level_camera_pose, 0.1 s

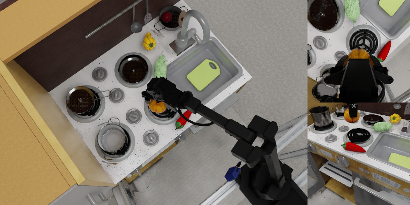R 21 959 253, -2 100 1, 97 2 -22, 52. Camera 1070, 1 97 25, 100 -1 0
R505740313498600501597502478052

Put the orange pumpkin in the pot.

R498736307496600501598505480047
